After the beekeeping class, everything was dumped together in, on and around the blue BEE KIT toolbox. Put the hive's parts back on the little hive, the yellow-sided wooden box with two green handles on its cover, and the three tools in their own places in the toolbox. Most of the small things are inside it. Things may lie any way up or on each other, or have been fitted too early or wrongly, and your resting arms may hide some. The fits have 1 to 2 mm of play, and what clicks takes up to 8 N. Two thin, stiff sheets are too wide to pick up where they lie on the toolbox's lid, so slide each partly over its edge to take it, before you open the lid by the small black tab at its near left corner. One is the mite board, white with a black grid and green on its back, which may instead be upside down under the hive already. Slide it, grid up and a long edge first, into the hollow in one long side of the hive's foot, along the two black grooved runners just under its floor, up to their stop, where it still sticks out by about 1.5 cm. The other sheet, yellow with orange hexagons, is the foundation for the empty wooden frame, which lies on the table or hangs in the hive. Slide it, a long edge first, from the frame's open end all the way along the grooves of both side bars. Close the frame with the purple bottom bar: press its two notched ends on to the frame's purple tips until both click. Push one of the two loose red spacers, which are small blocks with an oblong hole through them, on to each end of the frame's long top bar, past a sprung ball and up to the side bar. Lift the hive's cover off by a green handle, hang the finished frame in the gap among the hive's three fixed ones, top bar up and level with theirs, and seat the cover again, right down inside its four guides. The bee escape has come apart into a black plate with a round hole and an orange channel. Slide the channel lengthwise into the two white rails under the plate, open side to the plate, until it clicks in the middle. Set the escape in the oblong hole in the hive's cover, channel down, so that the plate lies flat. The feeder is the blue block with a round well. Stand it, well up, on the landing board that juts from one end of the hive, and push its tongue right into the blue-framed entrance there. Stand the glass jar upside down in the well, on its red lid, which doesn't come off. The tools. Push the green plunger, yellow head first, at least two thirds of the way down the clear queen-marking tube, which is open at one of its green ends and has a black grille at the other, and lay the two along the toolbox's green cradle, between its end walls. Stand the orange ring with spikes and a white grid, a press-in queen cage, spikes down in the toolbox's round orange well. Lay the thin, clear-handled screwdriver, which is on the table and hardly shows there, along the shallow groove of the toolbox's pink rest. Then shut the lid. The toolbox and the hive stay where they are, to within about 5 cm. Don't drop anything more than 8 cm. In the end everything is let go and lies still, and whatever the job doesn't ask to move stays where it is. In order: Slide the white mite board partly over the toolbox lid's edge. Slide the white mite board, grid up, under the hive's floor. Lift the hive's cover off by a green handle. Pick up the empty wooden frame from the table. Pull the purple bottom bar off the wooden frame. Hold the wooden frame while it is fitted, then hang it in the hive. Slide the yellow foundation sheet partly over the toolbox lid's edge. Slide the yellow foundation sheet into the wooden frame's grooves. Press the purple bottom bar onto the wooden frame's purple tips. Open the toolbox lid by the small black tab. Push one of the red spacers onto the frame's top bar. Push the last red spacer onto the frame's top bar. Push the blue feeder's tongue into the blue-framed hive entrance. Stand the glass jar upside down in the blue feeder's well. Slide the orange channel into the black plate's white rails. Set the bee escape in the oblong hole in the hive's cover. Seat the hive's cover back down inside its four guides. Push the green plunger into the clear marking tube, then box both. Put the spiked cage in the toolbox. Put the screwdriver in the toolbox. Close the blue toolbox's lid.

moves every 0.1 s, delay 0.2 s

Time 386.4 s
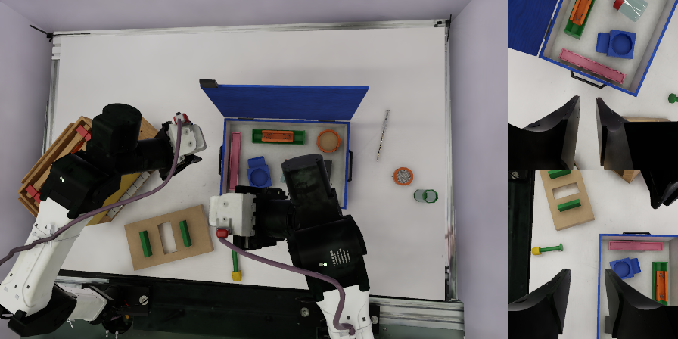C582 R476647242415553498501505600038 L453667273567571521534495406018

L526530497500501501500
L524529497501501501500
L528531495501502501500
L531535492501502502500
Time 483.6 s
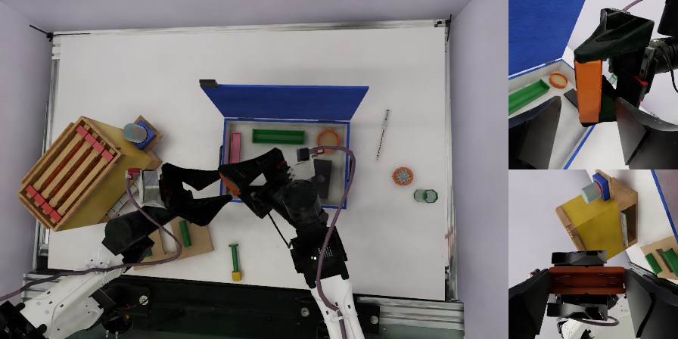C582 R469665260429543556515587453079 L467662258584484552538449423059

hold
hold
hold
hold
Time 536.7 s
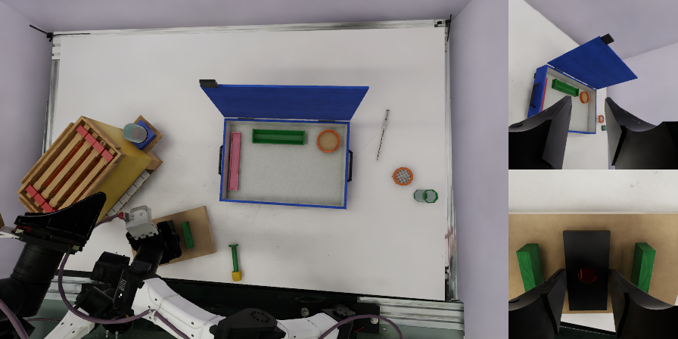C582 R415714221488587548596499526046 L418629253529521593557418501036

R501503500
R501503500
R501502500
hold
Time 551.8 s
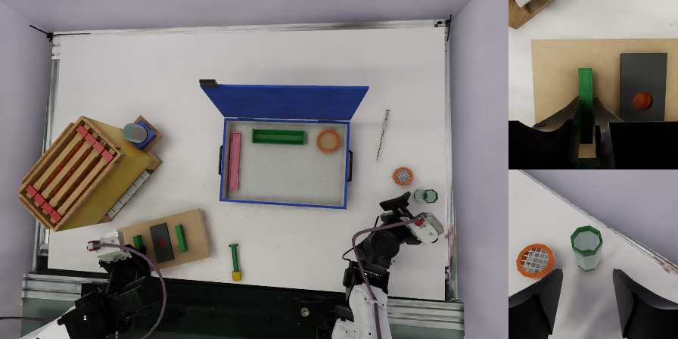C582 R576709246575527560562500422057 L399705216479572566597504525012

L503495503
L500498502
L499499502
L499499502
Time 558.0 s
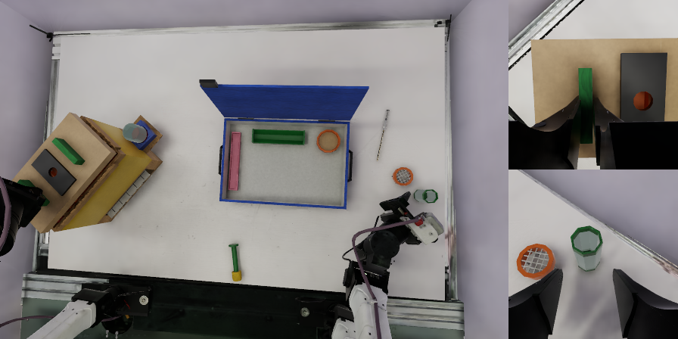C582 R576709246575527560562500422057 L364654253448572546567501574012

L500505500
L500507500
L500506501
L500502501
L500499502
L500497501
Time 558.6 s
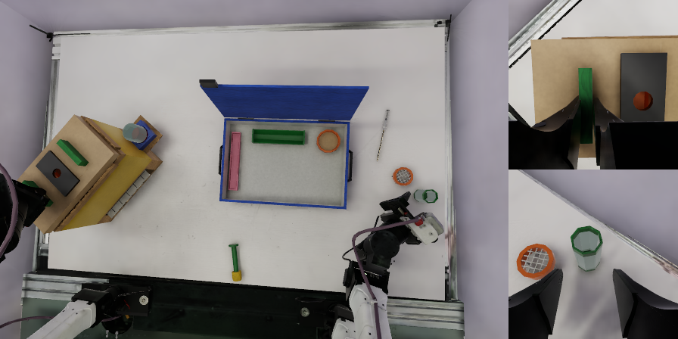C582 R576709246575527560562500422057 L364657252448573545567503574012

L500497501
L500497500
L500497500
L500497500
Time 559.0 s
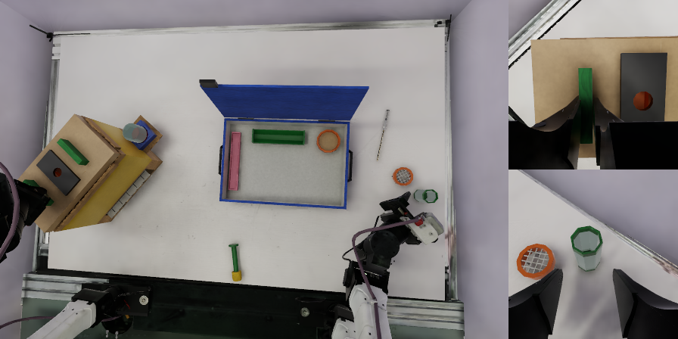C582 R576709246575527560562500422057 L364657253448572545567502574012

L500498500
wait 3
L500501500
L500503500
L500504500
L500505500
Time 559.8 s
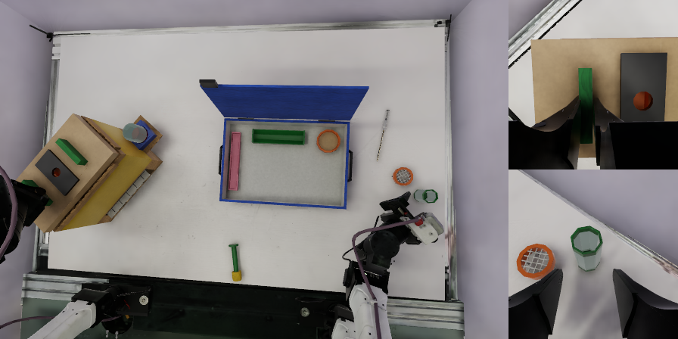C582 R576709246575527560562500422057 L364657253448572546567501574012

L501505500
L501504500
L501503500
L500502500
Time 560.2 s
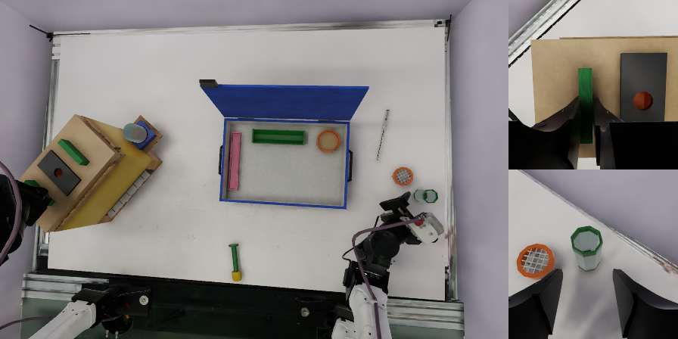C582 R576709246575527560562500422057 L364658253448572546567501574012

hold
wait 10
L500502500500499500526
L500502500500499500526
L501498499500499500524
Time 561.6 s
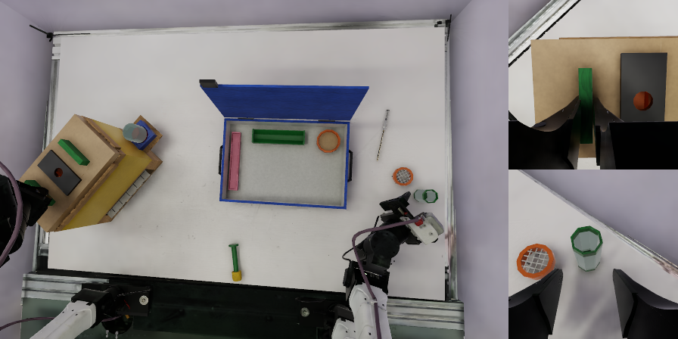C582 R576709246575527560562500422057 L364659253448572546567501574012

L502495497
L503490495
L504484493
L505477492
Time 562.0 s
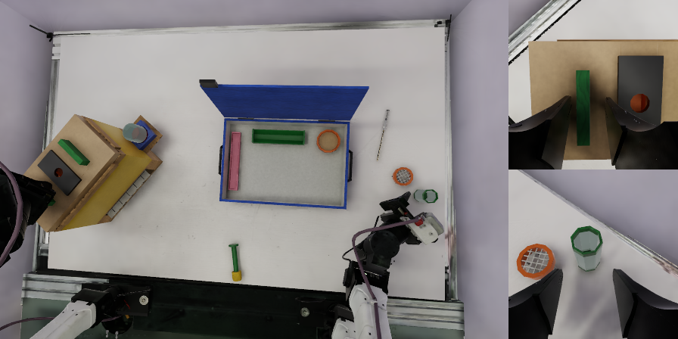C582 R576709246575527560562500422057 L365658253448571547566499575037

L505474489496500501500
L503483489495500502500
L500492489494499502500
L498501490494499502500
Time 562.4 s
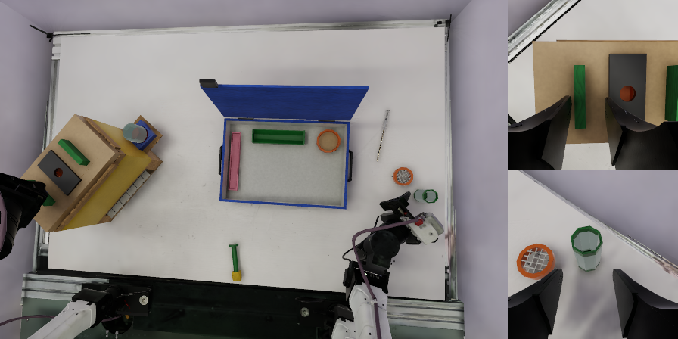C582 R576709246575527560562500422057 L367651253449570550566495575037

L498502492494499502500
L498501495496500502500
L499500495496500502500
L499500496497500502500
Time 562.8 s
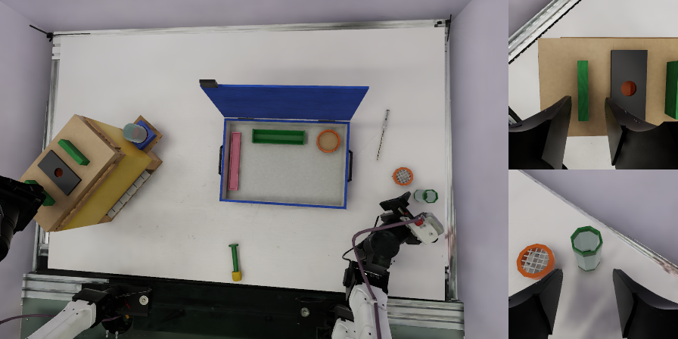C582 R576709246575527560562500422057 L367650252449571548566497575037

L499499497
hold
hold
hold
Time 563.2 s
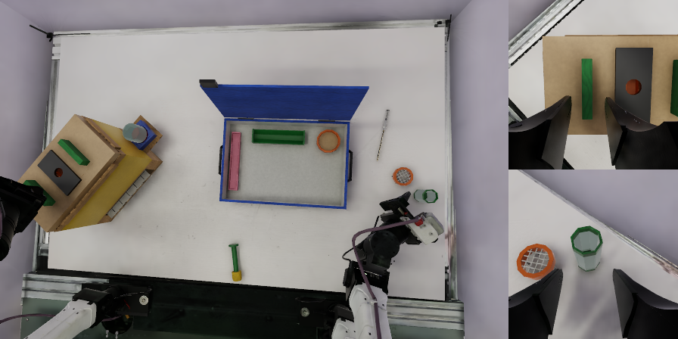C582 R576709246575527560562500422057 L366650251448572546566500575037

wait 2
L505497499501502500500
L509494497501504500500
L518490493502507499500
L523487488503509499500
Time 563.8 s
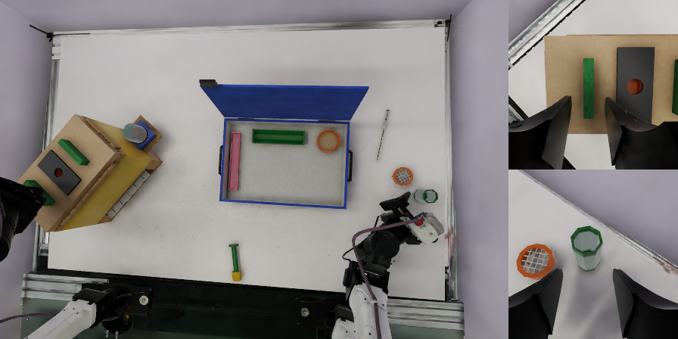C582 R576709246575527560562500422057 L367650251447571546567501575037

L530486482505513498500
L535484476506515496500
L524487480506510496500
L527495481504510496500
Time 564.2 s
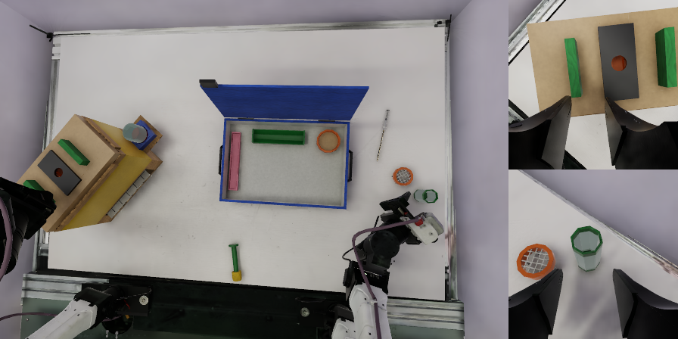C582 R576709246575527560562500422057 L375647248454571553575499566037

L531503484502511496500
L529507487500510497500
L532513489499510496500
L531517492498508496500
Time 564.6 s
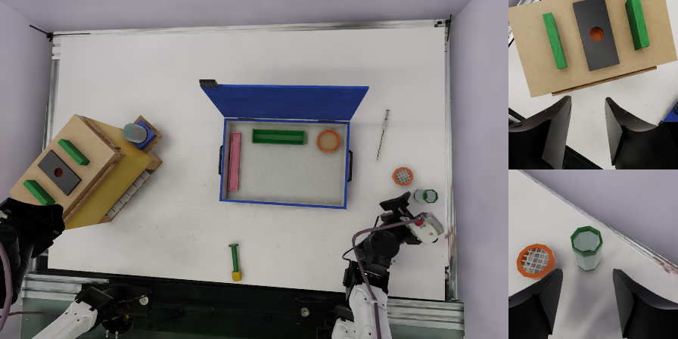C582 R576709246575527560562500422057 L385644243465569563584493554037

L531520494497508496500
L535524496497508496500
L535527499496507495500
L539531501496507495500
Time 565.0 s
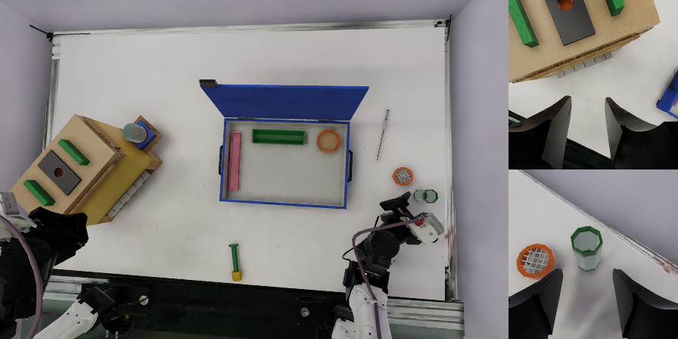C582 R576709246575527560562500422057 L394647240472571565589493546037

L542533500495507495500
L543535499494507495500
L543536497494507494500
L532529497495504494500
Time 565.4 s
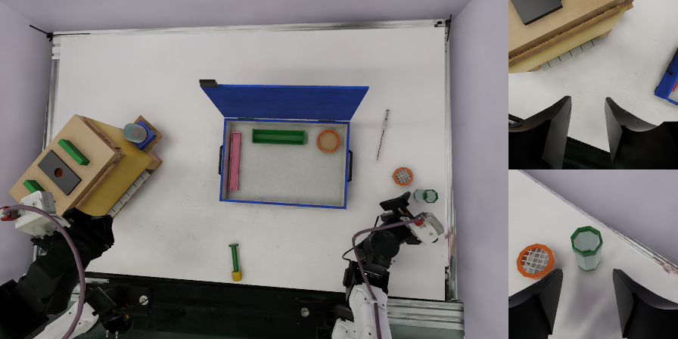C582 R576709246575527560562500422057 L403654239477573564592494538037

L531530494495504494500
L533531491494505495500
L537537488493507495500
L531532490493505496500
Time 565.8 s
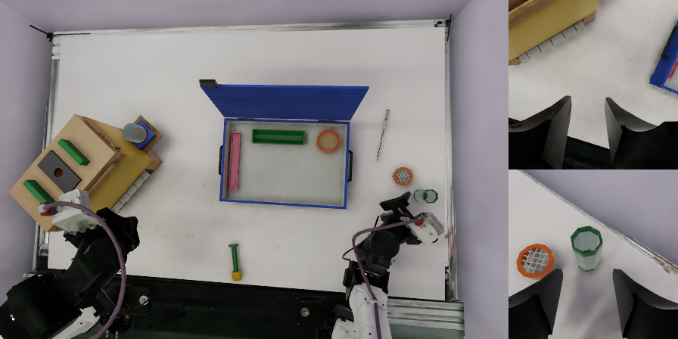C582 R576709246575527560562500422057 L413663238483576563594495532037

L529532488494504496500
L530531486494504496500
L533537482493506496500
L527533485493504497500
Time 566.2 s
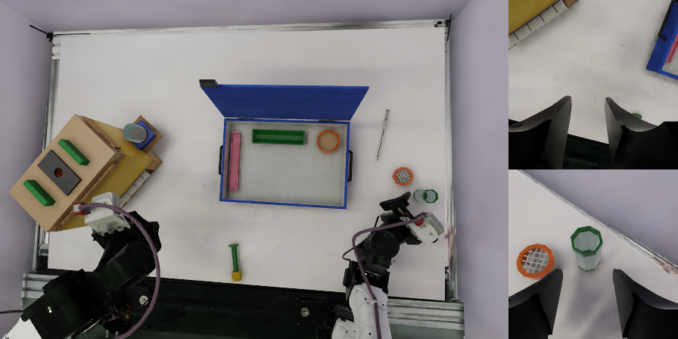C582 R576709246575527560562500422057 L421670235486579560596496527037

L527533485493503497500
L529532483494503497500
L533537479493504497500
L525532482494503498500
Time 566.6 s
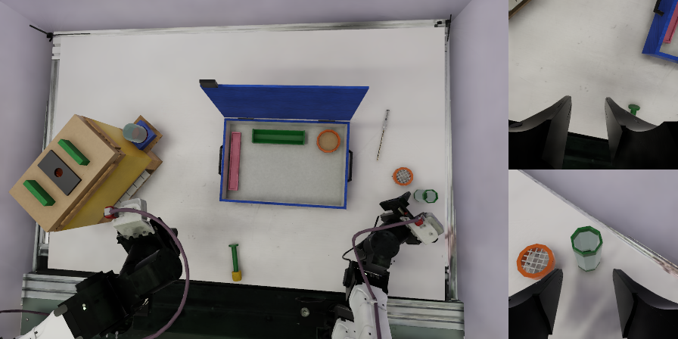C582 R576709246575527560562500422057 L430679231490581558598497521037

L526531484494502498500
L527530484494501498500
L531532482494502498500
L535534480494502499500
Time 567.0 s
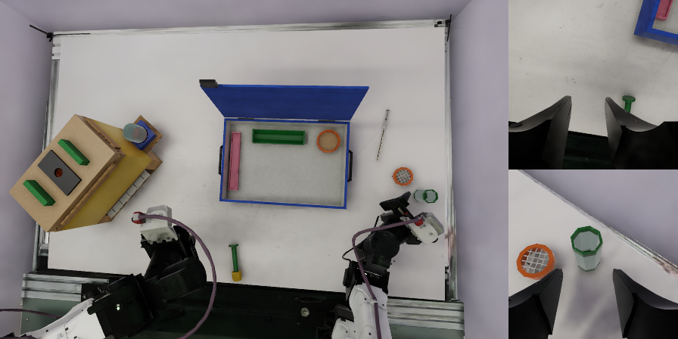C582 R576709246575527560562500422057 L438687226492583556599498517037

L536531481495501498500
L531524484496500498500
R502502501 L532521485496500497500
R504504503 L531520485497500497500
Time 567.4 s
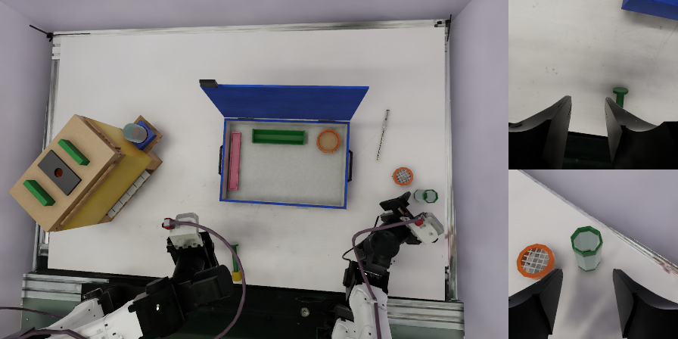C582 R576709246575527560562500422057 L447697221491584553599502513037

R504504504 L523515488497499497500
R506505506 L519518487497499498500
R507503509 L516517489497499498500
R506501509 L513513491497499498500
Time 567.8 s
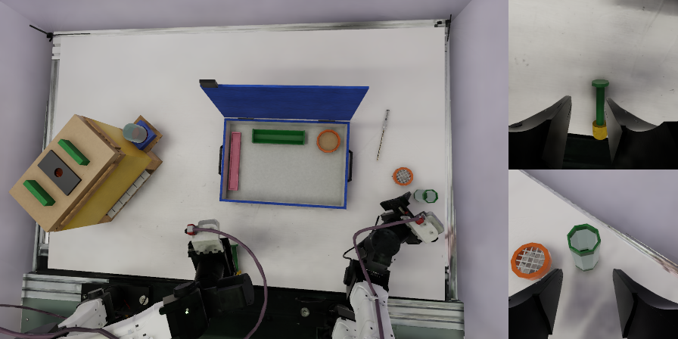C582 R576711246576528559562499421057 L456702217493584553599501512037

R506502510 L512516491497499498500
R505501511 L509516493497499498500
R505502510 L507513494497499498500
R504503509 L505515494497499498500
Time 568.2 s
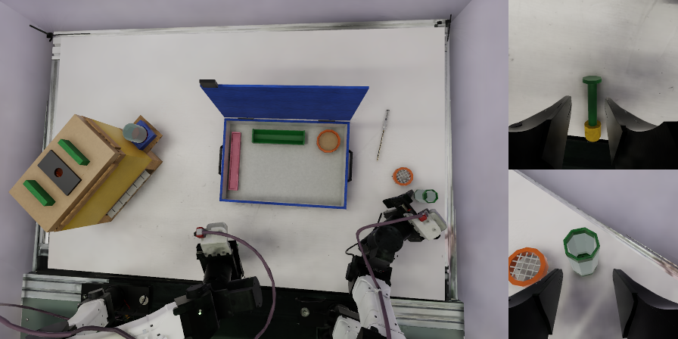C582 R579712247576529558561500420057 L459706216493585553599501512037

R504501508 L502514495497500499500
R504501508 L500515495497500499500
R504501508 L497518494497500501500
R504502508 L495520494496500502500
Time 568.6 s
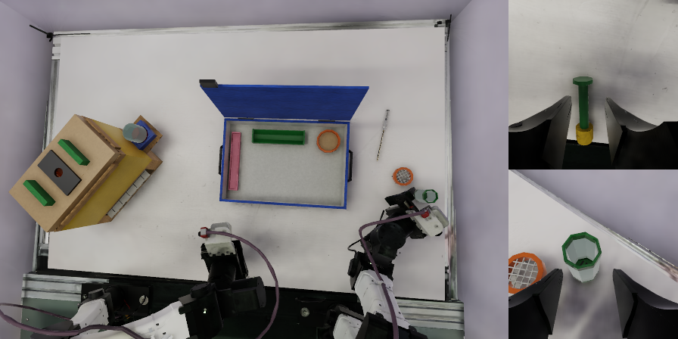C582 R580714248576529558561500420057 L461708216495584553599499512037

R502501507 L495517494496500502500
R502500507 L495515495497500501500
R502500506 L494514494497500501500
R502500506 L494513494497500501500
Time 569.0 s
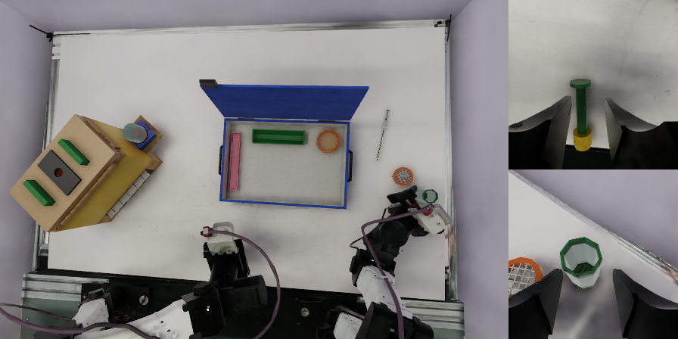C582 R582715250576528558561500420057 L462711216495584553599498512037

R501500504 L494511494496500502500
R499499503 L495509495496500501500
R499499503 L495508494496500502500
R499499503 L495508494496500502500
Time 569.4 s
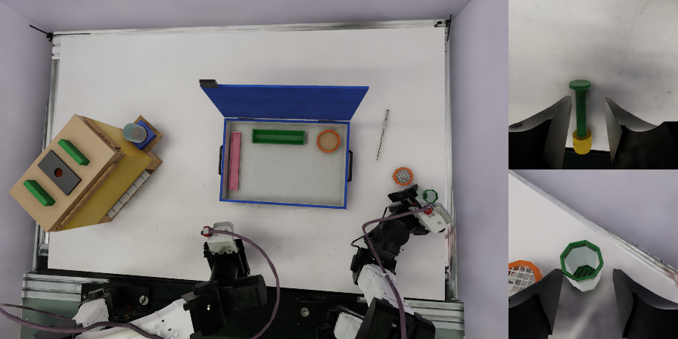C582 R582716250576528558561500421057 L462712216495584553599498512037

R499499503 L494508494496500502500
R499499502 L494507495497500502500
L495506496
L496504497
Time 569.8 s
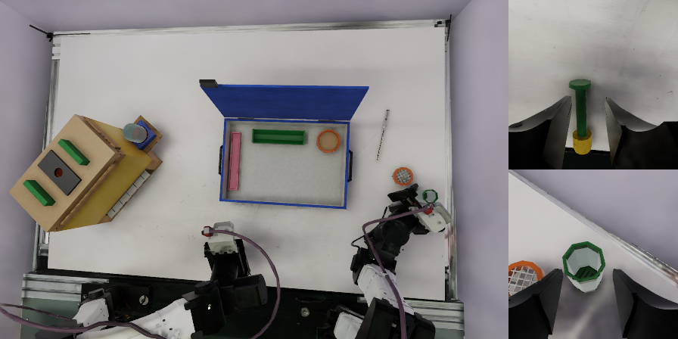C582 R582715251576527559561501421057 L462713215495585553599498512037

L498502499
hold
hold
hold
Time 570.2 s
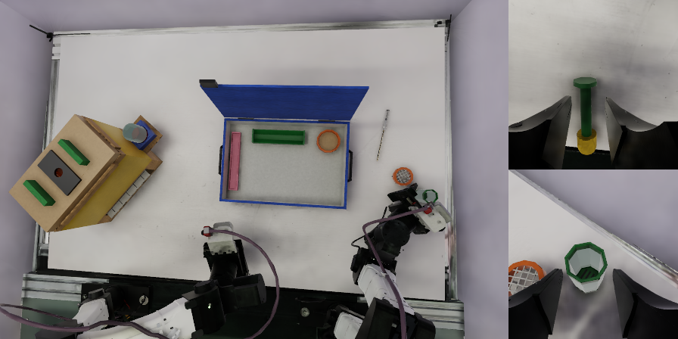C582 R582715251575527560562500422057 L460714214494586551599500512037

hold
L499501501
L498504501
L498507501
L500508501
L502507502
L504507503
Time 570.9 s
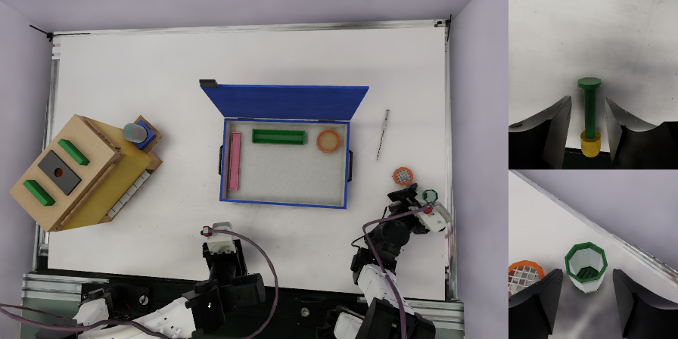C582 R582715251575527560563500422057 L459716214493586551599501512037

L504508503
L504508503
L503506502
L503503502
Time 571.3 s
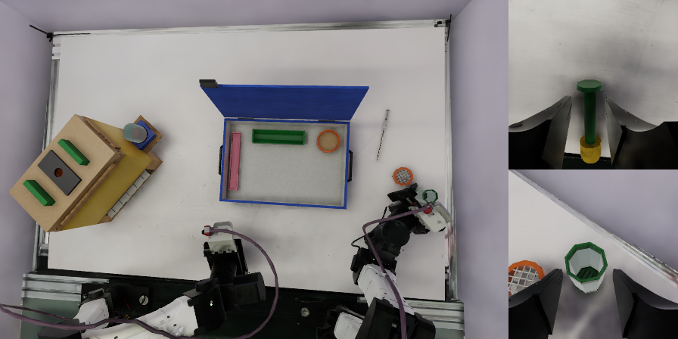C582 R582715251575527560563500422057 L459718214493586551599501512037

L503501502
L503500502
L503500502
L502500502
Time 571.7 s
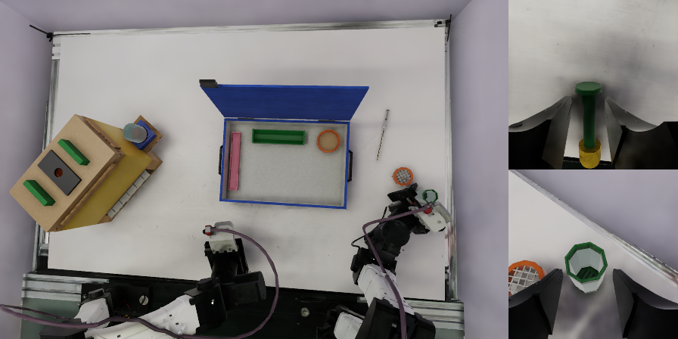C582 R582715251575527560563500422057 L459719214493586551599501512037

L502500502
hold
hold
hold
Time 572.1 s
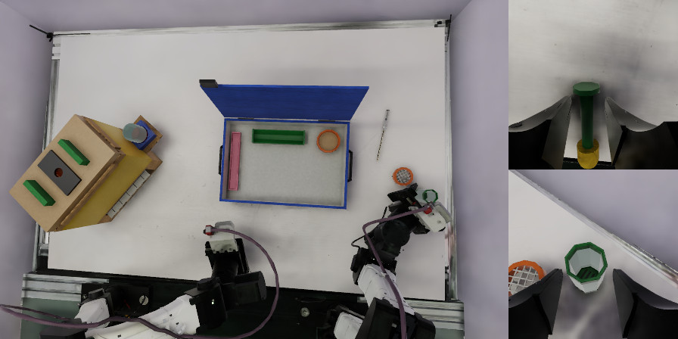C582 R582715251575527560563500422057 L460719214494586551599500512037

hold
R500501500499501499460 L500499500500501500463
R500500500499501499460 L500499500500501499463
R500500500499501499460 L500499500500501500475
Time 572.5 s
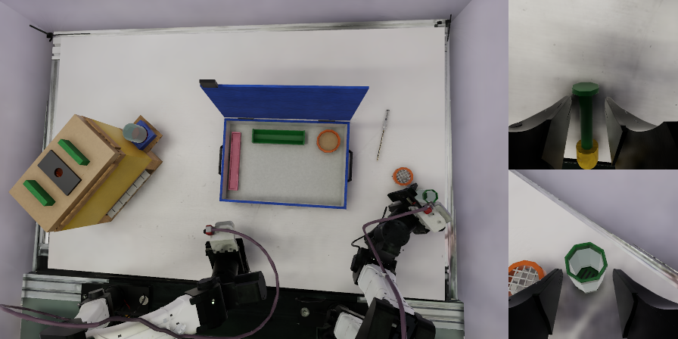C582 R582715251575527560562500422051 L460720214494586551599500512031

R501500500500500500468 L500499500500501500489
R501501500500500500468 L500499500500501500489
R500501501500500500468 L500499500500500500489
R499497502 L500496500
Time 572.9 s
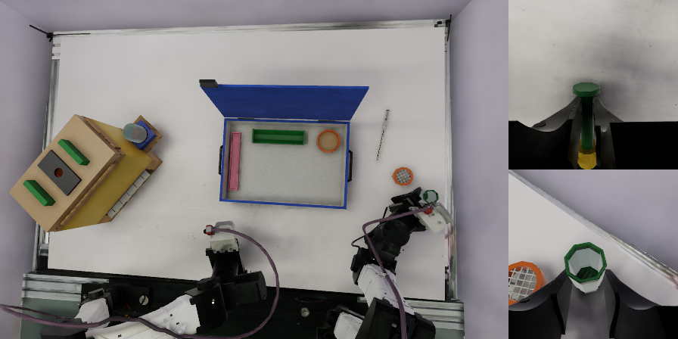C582 R582715251576527559562500421034 L460720214494586551599500511012

R499493501 L500492500
R500486500 L500485500
R500478500 L500477500
R500467500 L500466500
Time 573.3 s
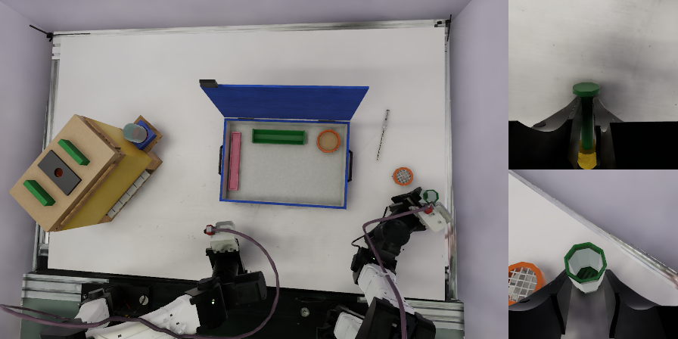C582 R582715251576528559561500421034 L460720214494586551599500511012

R501462500 L501456500
R500475498 L501461500
R499491496496500501490 L499470500
R498506495495500502490 L497482500
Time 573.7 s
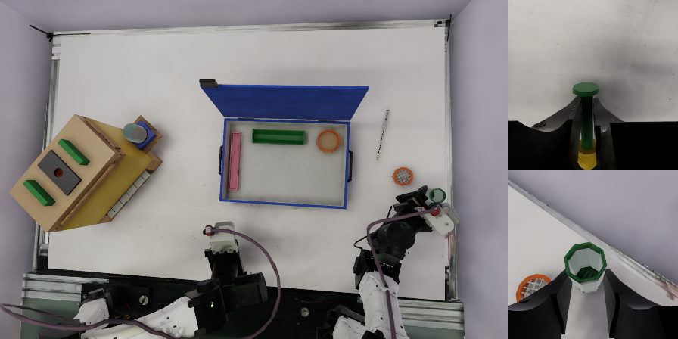C582 R583705252576524560561502421034 L461714214493586551599501511012

R499508495495500502490 L497488499
R500503497 L499488500
R500501498 L500488500
L501488501
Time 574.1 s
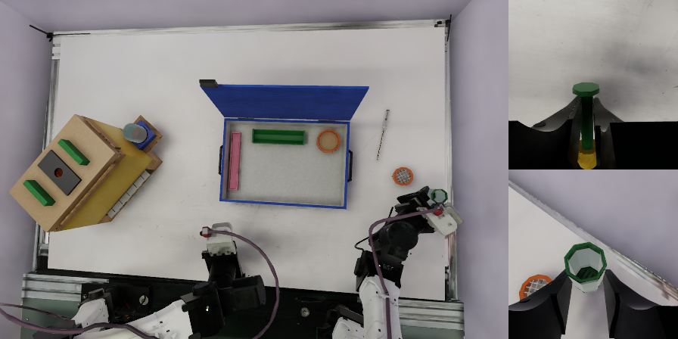C582 R583704251576527559561500421034 L460711214493586551599502511012

R499497501 L502490501
R500495501 L502493501
R500495502 L501498501
R500496501
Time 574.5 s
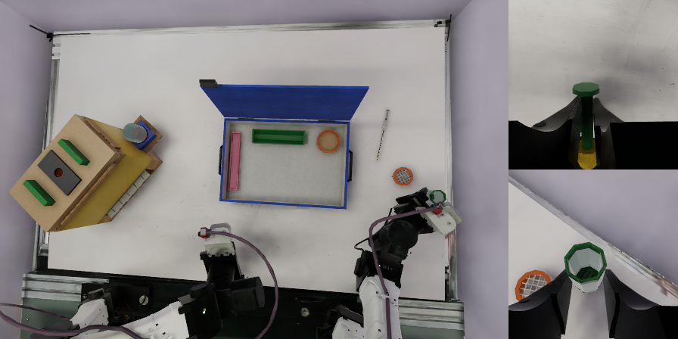C582 R582705251576529559561499421034 L460708214494586551599501511012

R500498502 L500502500
L500502500
L500502500
L500502500
L500502500
L500502500
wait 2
R496496497501499501490 L500500502500501499490
R492494494500497502490 L500498504500502499490
R484492486500495505490 L500496506499504498490
R476494479499493508490 L499494508499505497490
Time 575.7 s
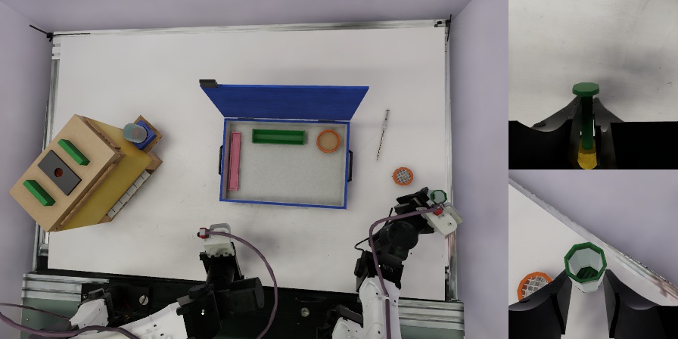C582 R582704251576528559561500421034 L460708214494586551599500511012

R467502470496491512490 L499490509499506496490
R461513464492490515490 L499489509499507495490
R462524466489490515490 L500490507499507496490
R458530467487489517490 L500491507498508496490
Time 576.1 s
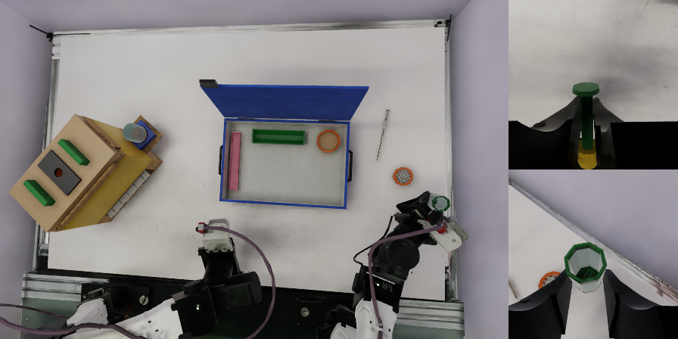C582 R578692247572523565565508425034 L460706217497586551600498509012

R456534467485488518490 L500492507498508496490
R453533466485487519490 L500491508498509496490
R451528468487487520490 L500489509499509495490
R449524471488486520490 L501488510499510494490
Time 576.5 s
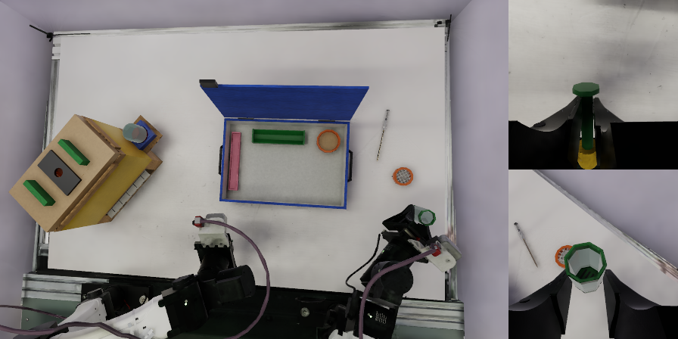C582 R569689241565528571570514430034 L459703220501587550600496505012

R450519475488487520490 L501488510499511494490
R449514478489486520490 L501487511498511494490
R448511481490487520490 L503486512498512493490
R451511483490488519490 L503487511498512493490
